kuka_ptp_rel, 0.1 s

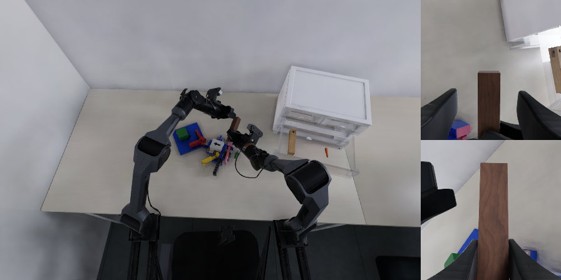R joints 25 104 -42 6 -31 57, 392 -63 125, 78 42 -46, -11 -63 -77, 24. L joints -27 129 -112 -45 57 15, 454 -42 174, 14 -70 -70, -37 -69 62, 52. Camera -93 13 992, 46 2 -89, 3 -100 -1

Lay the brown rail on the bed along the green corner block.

R: PTP_REL {A1 -0.07, A2 -0.04, A3 0.07, A4 -0.13, A5 -0.03, A6 0.08}
R: GRIP(12.4)
L: GRIP(52.0)
